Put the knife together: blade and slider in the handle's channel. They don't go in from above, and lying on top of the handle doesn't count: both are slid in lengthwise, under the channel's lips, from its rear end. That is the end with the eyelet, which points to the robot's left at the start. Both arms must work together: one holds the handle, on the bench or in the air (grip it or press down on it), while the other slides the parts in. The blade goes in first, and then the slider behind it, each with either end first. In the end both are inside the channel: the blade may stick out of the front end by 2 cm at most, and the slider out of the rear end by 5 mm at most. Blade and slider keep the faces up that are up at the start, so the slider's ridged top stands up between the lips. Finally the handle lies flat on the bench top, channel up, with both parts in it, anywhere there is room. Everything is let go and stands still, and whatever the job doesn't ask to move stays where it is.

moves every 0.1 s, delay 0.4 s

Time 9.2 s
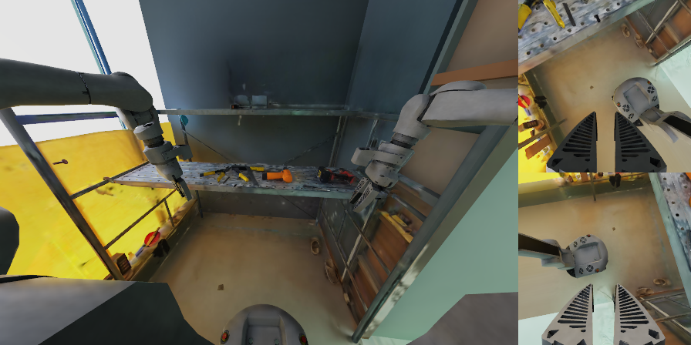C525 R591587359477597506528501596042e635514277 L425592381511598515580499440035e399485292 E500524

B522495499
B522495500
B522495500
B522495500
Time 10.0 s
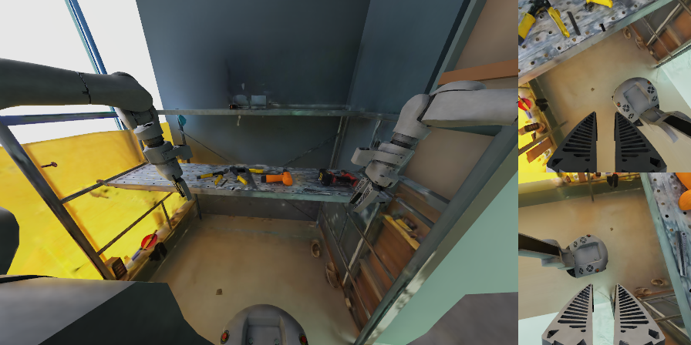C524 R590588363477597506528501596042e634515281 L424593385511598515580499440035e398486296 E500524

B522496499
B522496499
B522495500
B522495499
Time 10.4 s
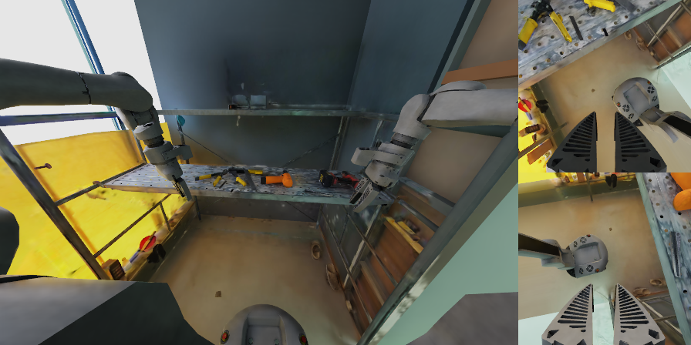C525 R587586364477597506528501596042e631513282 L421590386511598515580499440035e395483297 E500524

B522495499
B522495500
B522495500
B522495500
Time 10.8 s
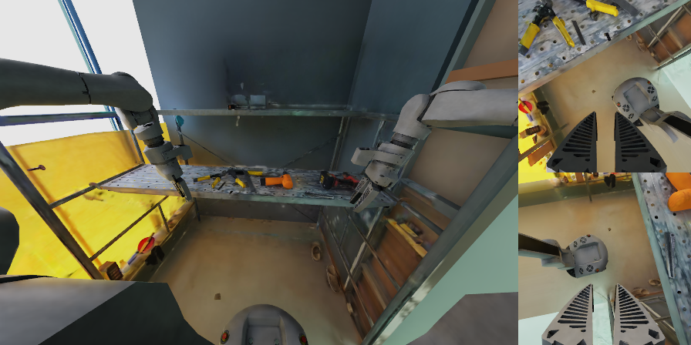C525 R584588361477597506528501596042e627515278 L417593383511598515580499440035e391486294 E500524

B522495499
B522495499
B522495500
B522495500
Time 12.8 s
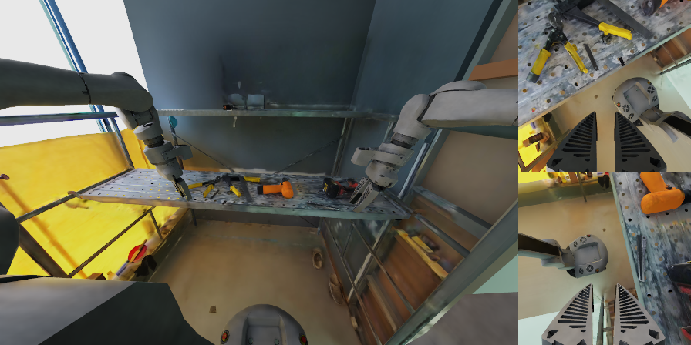C525 R589586359477597506529501596042e632514277 L423591382512598514580499440035e396484294 E500524

B522496499
B522496499
B522496500
B522495500
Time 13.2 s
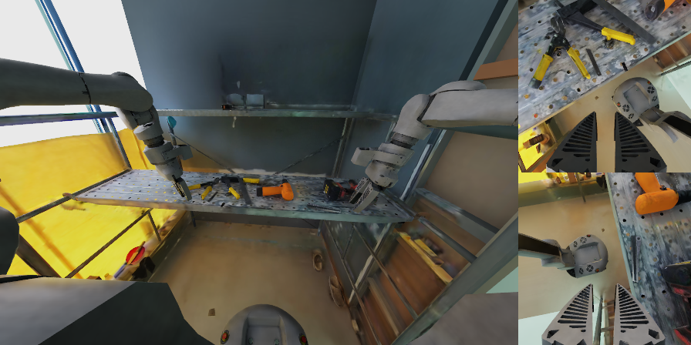C525 R589587362476597506528501596042e633515280 L423592384511598515580499440035e397485295 E500524

B522495500
B522495500
B522495500
B522495499
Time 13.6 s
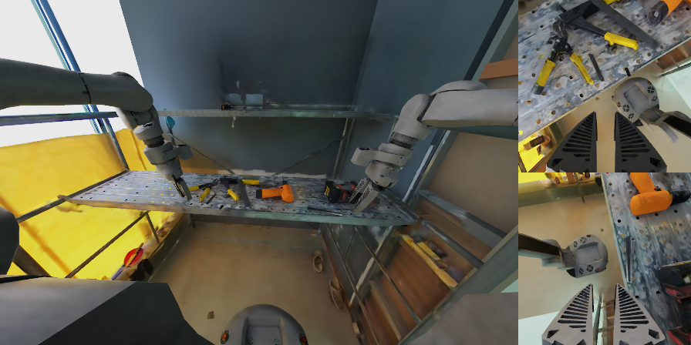C525 R586586359477597506528501596042e630513277 L420591381511598515580499440035e394484292 E500524

B522495499
B522495499
B522495500
B522495500
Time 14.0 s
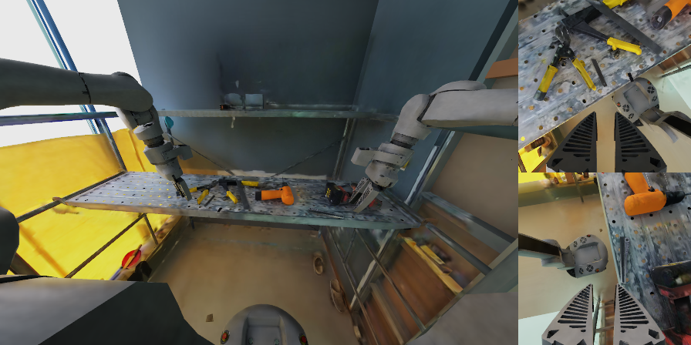C525 R587586359477597506529501596042e630514276 L421591382512598514580499440035e394484293 E500524

B522495500
B522495499
B522496499
B522496500
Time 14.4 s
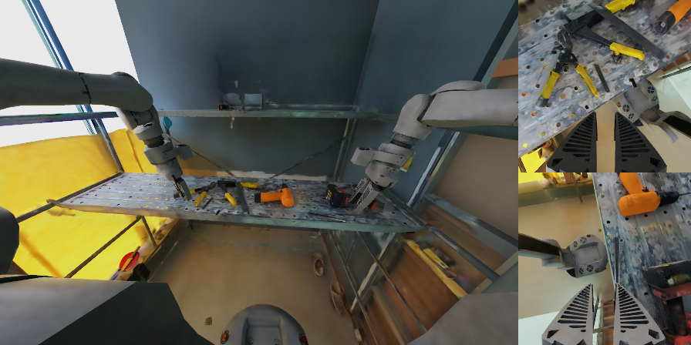C525 R588587360477597506528501596042e631514277 L422592382511598515580499440035e395485293 E500524

B522496500
B517496500
B512496499
B508497500
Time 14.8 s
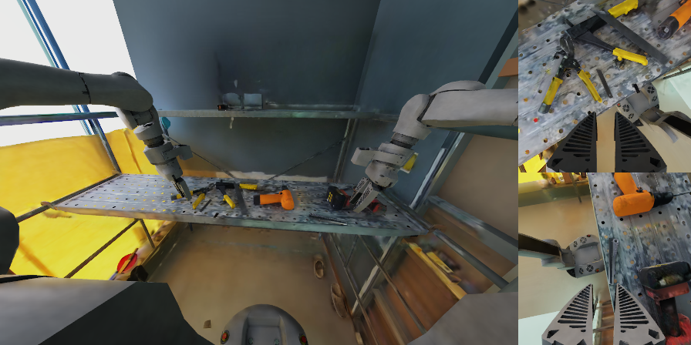C525 R588586359477597506529501596042e631513276 L422591382512598514580499440035e395484293 E500524

B505497500
hold
hold
hold
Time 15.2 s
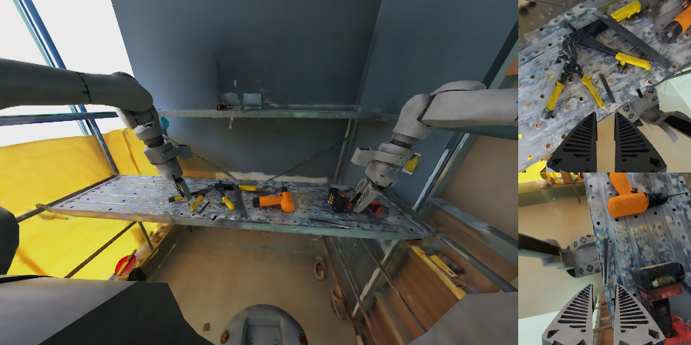C526 R587591360477597506529501596042e630519277 L420596383512598514580499440035e394489294 E500524

hold
R498509502501500503500 L505506502496493502500
R496519502502500506500 L510512504493486503500
R495525501501500508500 L510520502490483505500
R496526501501501508500e503510489 L509520503490483505500
R498527501501501504494e502504492 L508518506491484505500
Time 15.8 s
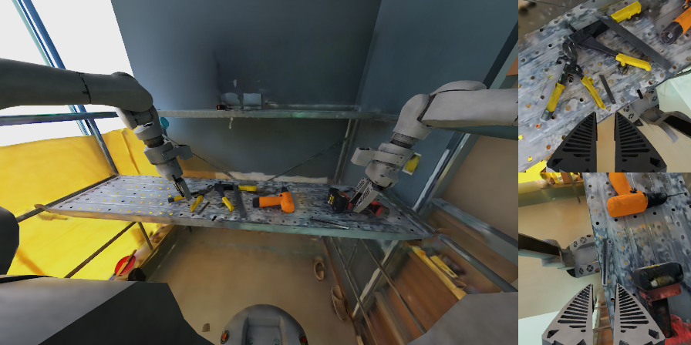C525 R590587360476597506528501596042e634515276 L426591383511598515582499443035e401484296 E500524

R499517505502500501494 L507518505492486505500
R498511503 L505514502495491504500
R499511501500500501494 L503512501497495503488e527498513
R500510500500501501494 L502512501499497501488e522497508
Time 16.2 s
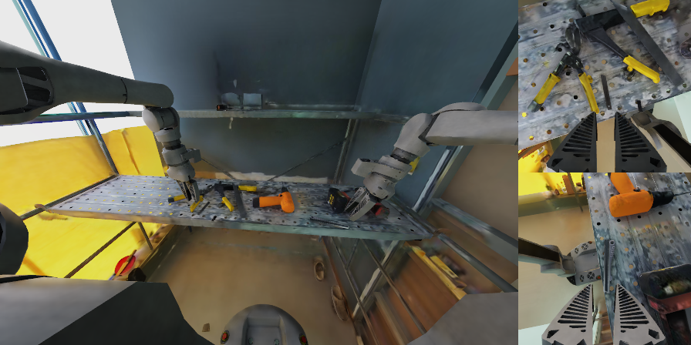C525 R589597359467594507528502596041e635519273 L430597384505600505593497463035e413482307 E500524

R500509499e500491499 L505506506500499500494
R500508499e500487500 L506505504
R501496509 L502507501499499501500
R500499507 L501508499e513499505
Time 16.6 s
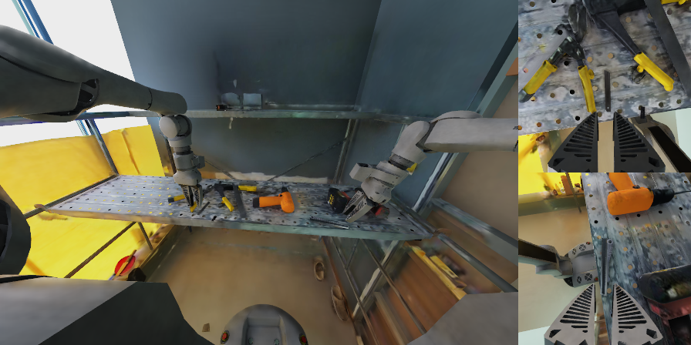C525 R588601361467594509528501596030e635519272 L431605384500600498597499476022e426483316 E500524

R500504502 L501508500e515499505
R500505500e499490502 L505505503500499500500
R500505500e499487502 L505503502
R501495507 L501502501
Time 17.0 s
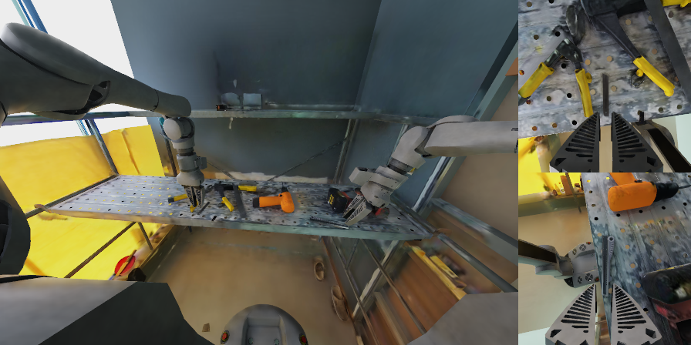C525 R588604360466594509529501596030e635516272 L431607384500600497597500477022e431483318 E500524

R501496505 L500502499
L500502499
L500502499
L500502499
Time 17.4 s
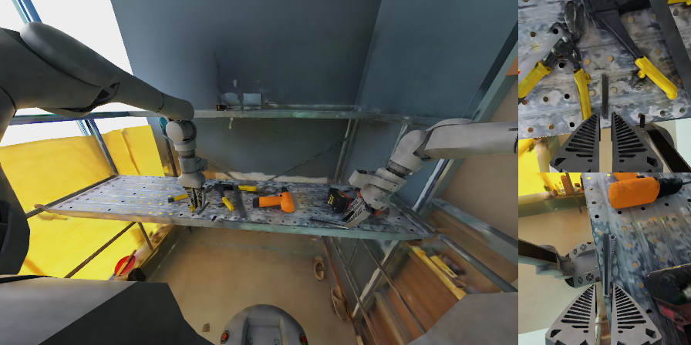C525 R588606359466594508529502596030e635514272 L433608385500600497598499478022e434483319 E500524

hold
hold
hold
hold
L500503500
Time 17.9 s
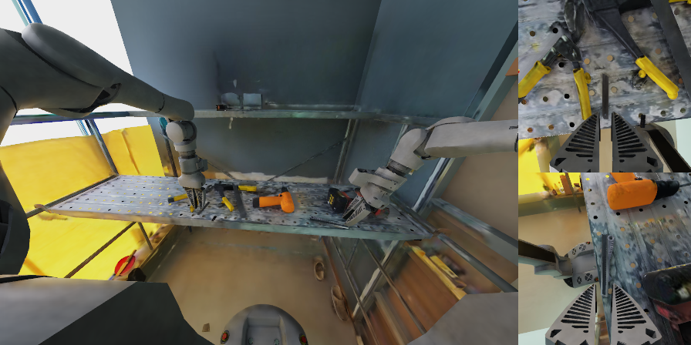C525 R588606360466594509529501596030e635514272 L433608385500600497598500478022e434484319 E500524

L500506500
L500507499
L500507499
L500507499e506498501
L500507499e507497500
L500500500
L500500500
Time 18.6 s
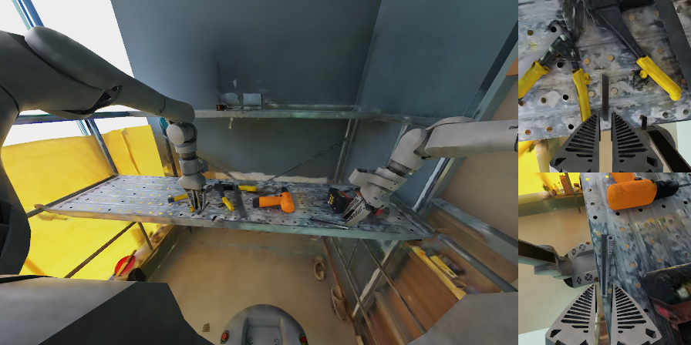C525 R588606360466594509529501596030e635514272 L433611385500600497598500478022e434484319 E500524

hold
hold
hold
hold
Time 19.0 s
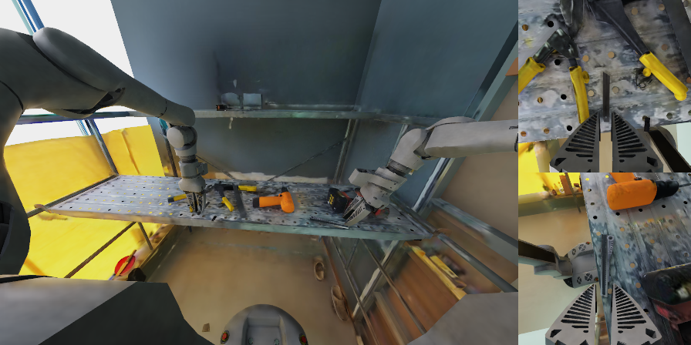C525 R588606360466594509529501596030e635514272 L432613385500600497598499478022e436485320 E500524

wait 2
L500501500
L501501500
L501501500
L501502500
L501502500
L501502499
L501502499e506500502
L501502499e506501502
L504500502
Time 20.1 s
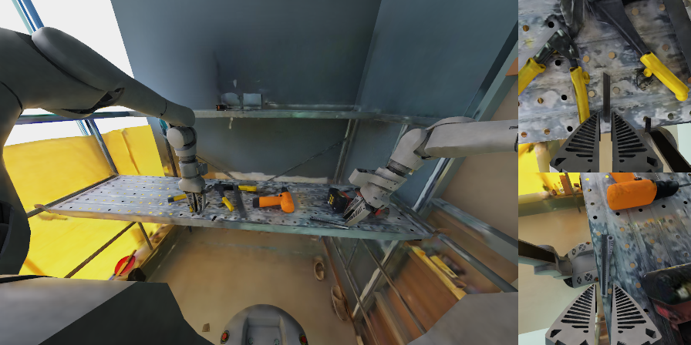C525 R588606360466594509529501596030e635514272 L432613385500600497598500478022e435484320 E500524

L504500501
hold
L501502500
L501502500
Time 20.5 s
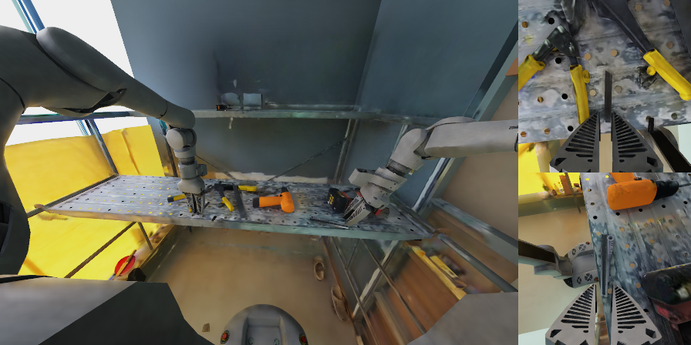C525 R588606360466594509529501596030e635514272 L432614385499600497598500478022e436485320 E500524

L500502500
L500502500
L500503500
L500503500
L500503500
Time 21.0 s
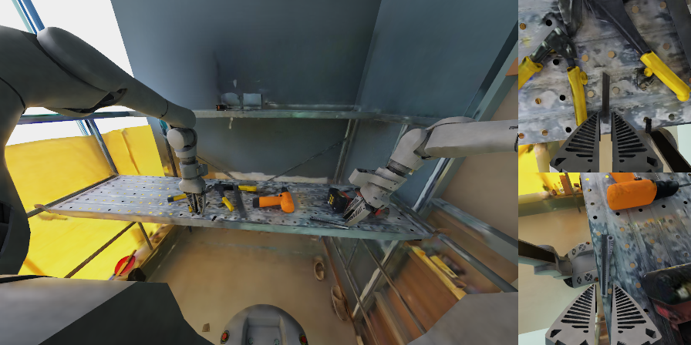C525 R588606360466594509529501596030e635514272 L432614385500600497598500478022e437485320 E500524

L500500500
hold
L500500500
L500499499
hold
hold
L499501500
hold
hold
hold
hold
L500501500
L500502500
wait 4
R500505500 L500501501500500500495
R499509500 L500501501500500500495
R499509499 L500501500500500500492
R500508498 L500501500500500500492
R500508499e499494503 L500501500500500500494
R500508499500499499500e499494503 L500501500500500500495
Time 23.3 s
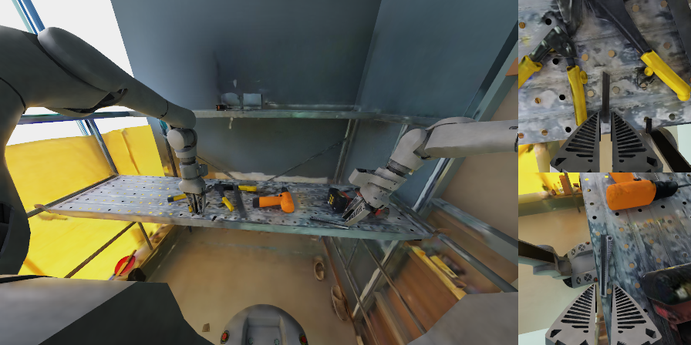C525 R588606361466594509529501596030e635514272 L432614385500600497598500478019e437485320 E500524

R500503502 L500500500500500500495
R500503501 L500500499500500500495
R500505501 L500500499500500500506
R500504500500500500470
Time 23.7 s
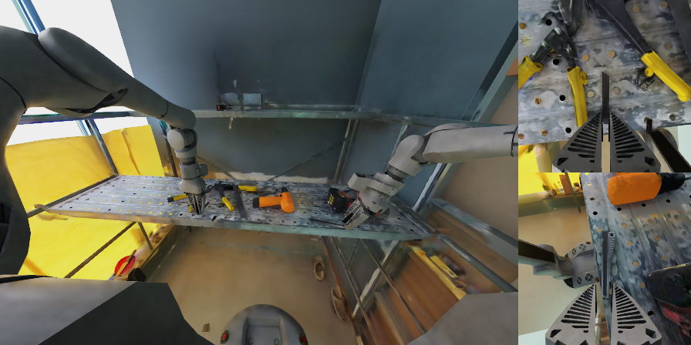C525 R588610360467594509529502596030e635513273 L432614385500600497598500478012e437485320 E500524

R501502500500500500470
R501501501500500500484
R500501501500500500484
R500501500500500499484
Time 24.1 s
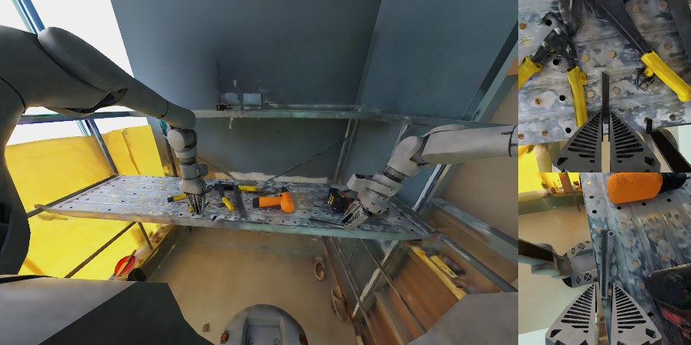C525 R588611360467594509528501596023e635513273 L432614385500600497597500478011e437485320 E500524

hold
hold
hold
hold
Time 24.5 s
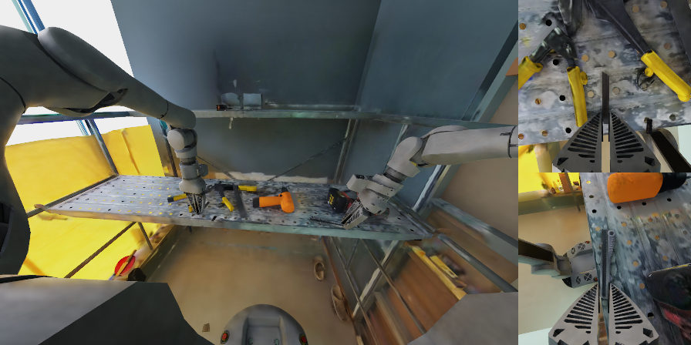C525 R588611360467594509528501596017e635513273 L432614385500600497597500478011e437485320 E500524

R498491500 L502484499
R495482501 L503468499
R487482502500499500490 L506468498500508500500
R480486503500497500490 L509477499500517500500
R475493502499497500490 L512490495499519500500
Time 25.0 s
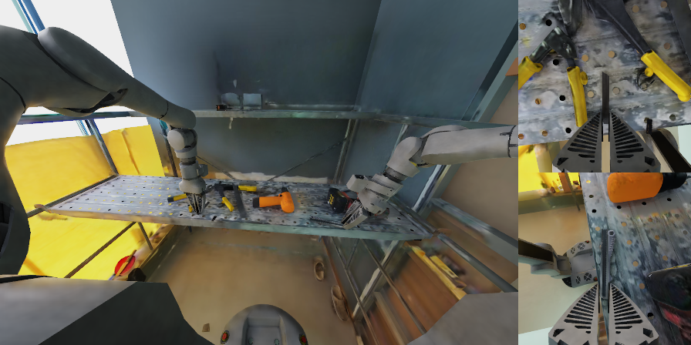C525 R588611360467594509529501596017e634513274 L432614385500600497597500478011e437484320 E500524

R472499502499497500490 L513497494499519500500
R471502501499497499490 L514500495500519499500e506489494
R471502501500497499490 L515500497500519499500e507488494
R471502501500496499490 L515497500501521500500
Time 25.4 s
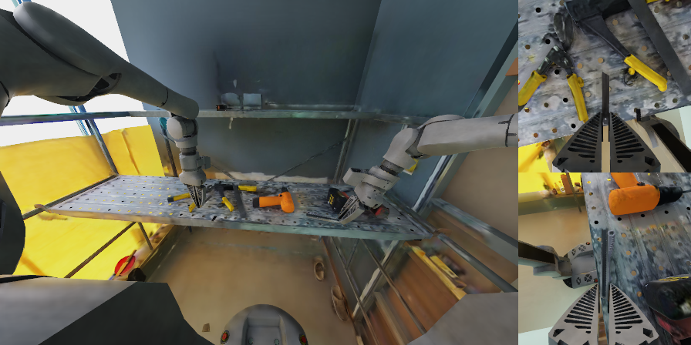C525 R581605362467594508526501596017e633509277 L436604384499600497592500460011e437479317 E500524

R470501501499496499490 L516498499501521500500
R470501502499497499490 L516498497501520500500
R471502502499497499490 L516498498500520500500
R471503501499497499490 L516498498500520500500
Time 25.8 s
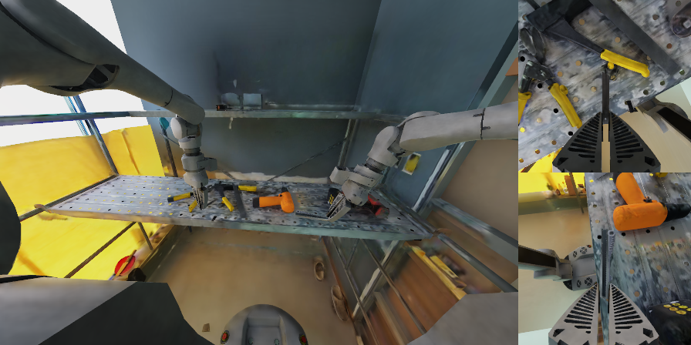C525 R571605363467594508523500597017e631506282 L440605383498600496580499440011e438476315 E500524

R470502501500497500490e488501519 L515499498501520500500
R471502502500497500490e488502518 L514499497501520499500
R471503500499497499490 L514499497500520499500
R471503501499497499490 L514499497500519500500
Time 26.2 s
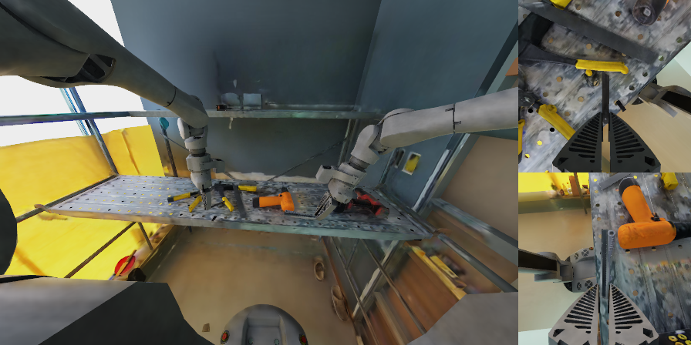C525 R559604365467594506519501598017e626503290 L446605381497600497560499420011e438473313 E500524

R470502502499497499490 L514500498500519500500
R471502502499497499490 L514499497500520500500e495499498
R470502502500496499490 L513499497500520500500e493499498
R473504502500497500490e485506517 L516504496500520499500
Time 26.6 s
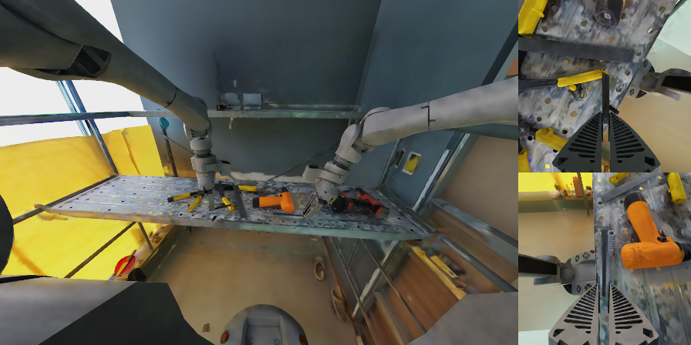C525 R546604366467594504515501599017e621502298 L453605380497600498532499405011e438471311 E500524

R475506501499497500490e486509516 L517509497500520500500
R485511499 L517512497500513500500
R491512499 L515513497500506500500
R494510500 L511512499
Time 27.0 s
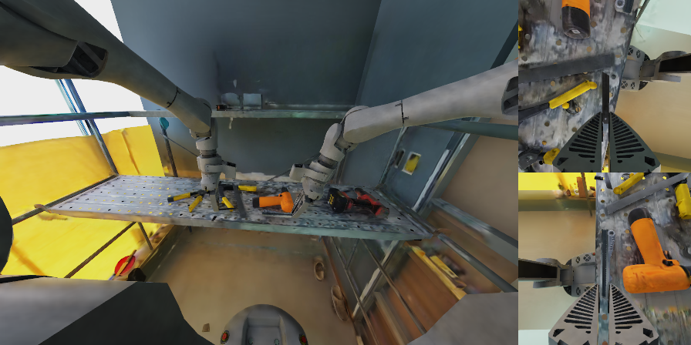C525 R535604368467594503510500599017e614501305 L458606379497600500504500400011e438471311 E500524

R494507500 L509510499
R495505499 L507508499500501500500
R496503500 L504506500
R497503500 L505503500
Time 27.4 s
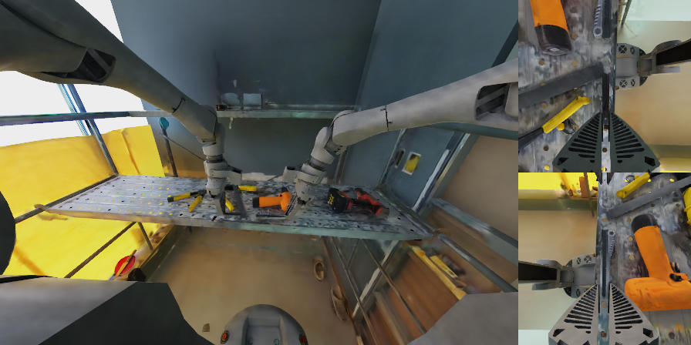C525 R531608368468595502509501600017e611504309 L464610377497600500492500400011e439472313 E500524

R498503500 L506501500
R498502499 L506500501
R498502500 L505500501
R498502500 L504499501
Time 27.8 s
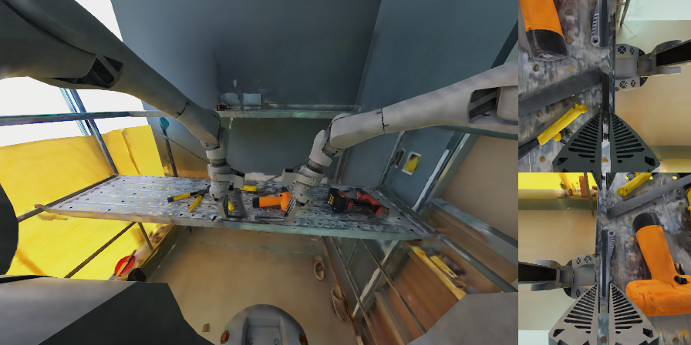C525 R530610368468595501509501600017e611505310 L466613377497600500491499400012e441473314 E500524

R498501500 L502499502
hold
hold
hold
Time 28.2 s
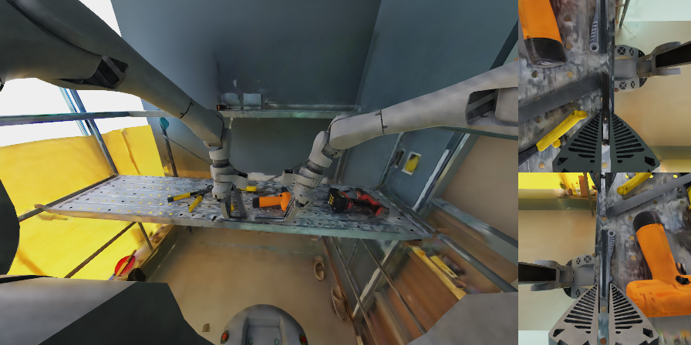C525 R530611368468595501509501600017e611505310 L469613376497600499491499400012e442474314 E500524

hold
hold
hold
hold
hold
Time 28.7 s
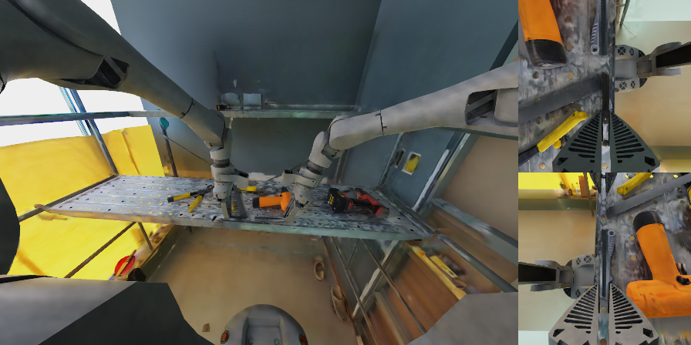C525 R530611368468595501509502600017e611505310 L469613377497600500491499400012e442474314 E500524

L503500500
L506500500
L507500500
L507500500
L504501500
L504501500
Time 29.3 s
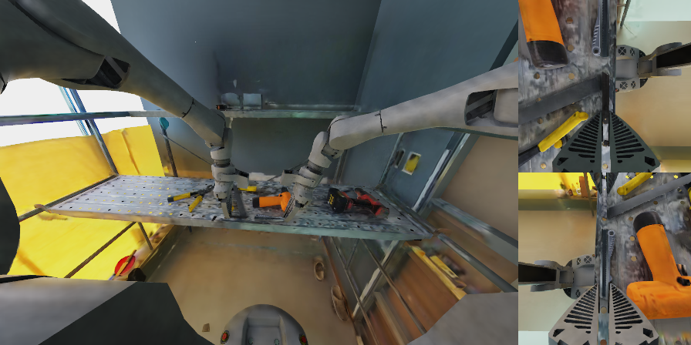C525 R529611368468595501509502600017e611505310 L471612377497600500491500400012e443474314 E500524

L506500499
L505500500
L504500500
L504500500
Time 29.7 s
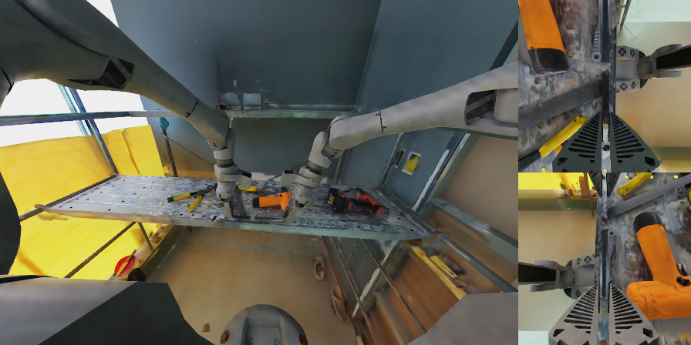C525 R529611368468595501509502600017e611505310 L473613377497600500491500400012e444474315 E500524

L503500500
hold
hold
hold
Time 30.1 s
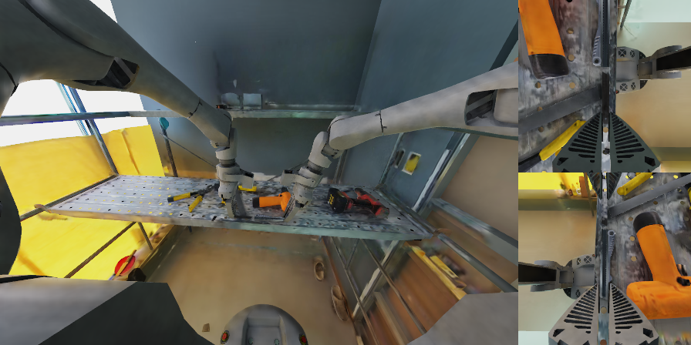C525 R529611368468595501509502600017e611505310 L475612377497600500491500400012e445474315 E500524

L501501500
L503501500
L503501500
L503500500
L504500500
L504500500
L504500500
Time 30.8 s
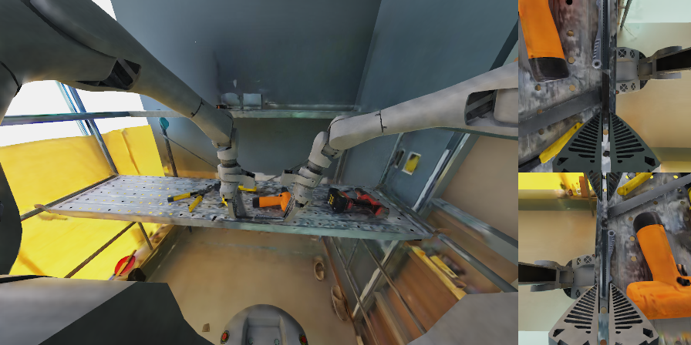C525 R529611368468595501509502600017e611505310 L476613377497600500491500400012e446474315 E500524

L504500500
L505501500
L506501499
L507500499
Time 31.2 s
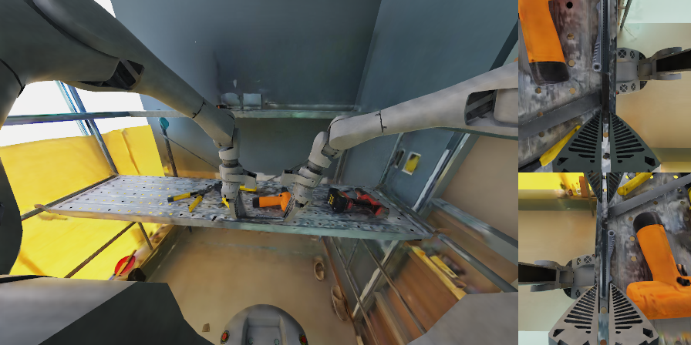C525 R529611368468595501509502600017e611505310 L477613377497600500491500400012e447474315 E500524

L507500499
L506500500
L506501500
L507501500
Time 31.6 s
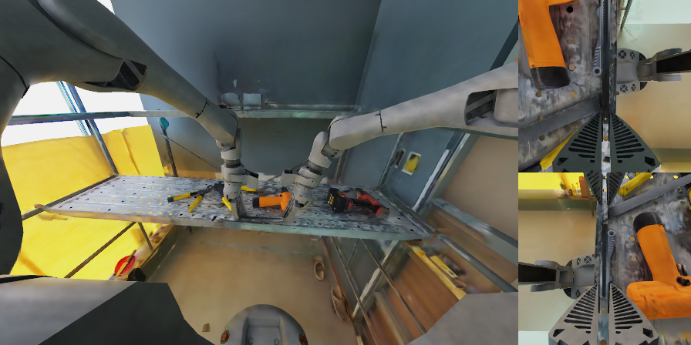C525 R529611368468595501509502600017e611505310 L480613376497600500491500400012e448474315 E500524

L506501500
L506500500
L506500499
L506500499
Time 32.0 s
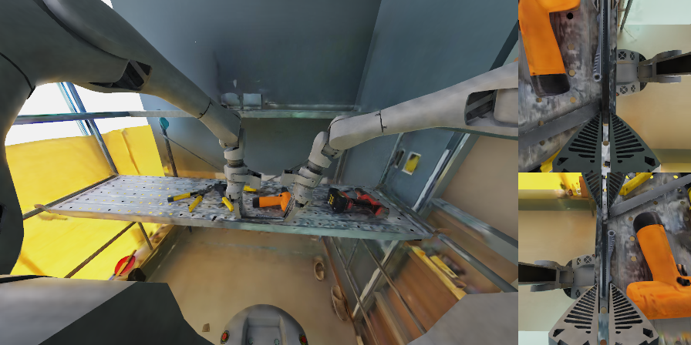C525 R529611368468595501509502600017e611505310 L483613376497600500491500400012e450474316 E500524

L506501500
L507501500
L506501500
L506500500
